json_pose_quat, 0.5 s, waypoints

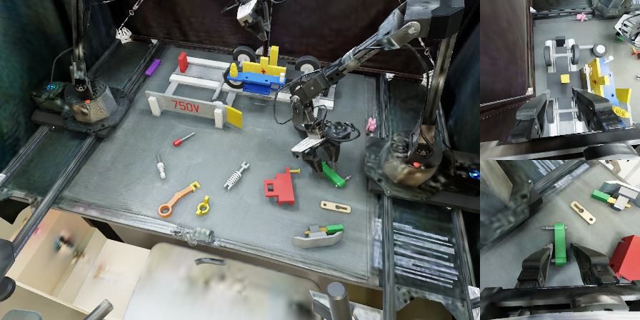R -53 -274 16, -44 -53 -73, -77 64 1, 38. L 295 -18 189, 2 -59 -81, -100 -1 -2, 46. Camera -563 -161 708, 57 15 -81, 25 -97 -1
{"right": {"position": [-0.053, -0.274, 0.016], "rotation": [0.337, 0.397, -0.840, 0.154], "gripper": 0.038}, "left": {"position": [0.295, -0.018, 0.189], "rotation": [0.210, 0.675, -0.670, 0.226], "gripper": 0.046}}

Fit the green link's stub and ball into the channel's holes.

{"right": {"position": [-0.053, -0.276, 0.013], "rotation": [0.338, 0.398, -0.837, 0.162]}, "left": {"position": [0.281, -0.023, 0.181], "rotation": [0.215, 0.673, -0.675, 0.212], "gripper": 0.045}}
